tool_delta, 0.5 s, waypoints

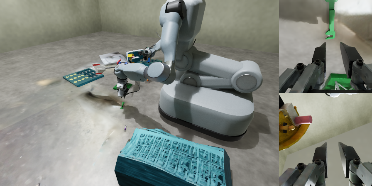R 1 401 1320, -43 -30 -85, 89 -30 -34, 18. L -132 683 992, -5 95 32, -99 -9 9, 21. Camera 770, 0 54 84, 100 -1 0

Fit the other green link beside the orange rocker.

R502515512492512462501 L521506519509505496499
